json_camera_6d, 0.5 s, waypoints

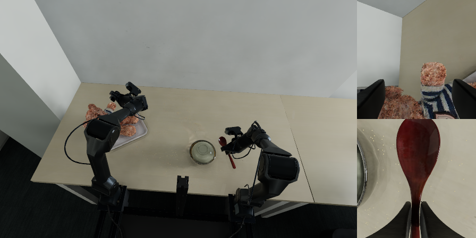R 260 169 969, -31 49 82, 92 -7 39, 9. L -324 -98 999, -70 -12 71, 58 48 66, 71. Camera 961, 1 -57 -82
{"right": {"position": [0.260, 0.169, 0.969], "rotation": [-0.241, -0.871, 0.428, 0.920, -0.065, 0.386], "gripper": 0.009}, "left": {"position": [-0.324, -0.098, 0.999], "rotation": [0.417, -0.871, 0.260, 0.585, 0.476, 0.657], "gripper": 0.071}}

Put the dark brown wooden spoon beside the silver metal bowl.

{"right": {"position": [0.268, 0.197, 0.996], "rotation": [-0.240, -0.867, 0.437, 0.920, -0.061, 0.386], "gripper": 0.000}, "left": {"position": [-0.324, -0.098, 0.999], "rotation": [0.417, -0.871, 0.260, 0.585, 0.476, 0.657], "gripper": 0.072}}
